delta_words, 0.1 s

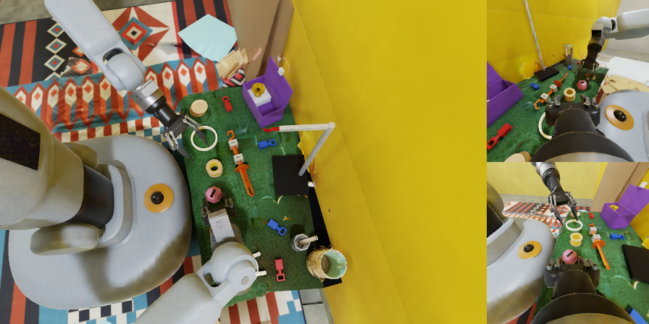R -89 824 192, -24 70 67, 94 0 34, 48. L -134 777 320, 61 57 -55, -67 1 -74, 64. Camera 848, 0 94 35, 100 0 0

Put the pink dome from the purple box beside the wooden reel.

R left 3 down 8 away 1 tipaway 0 close 7 L left 1 down 1 tipaway 0 open 3
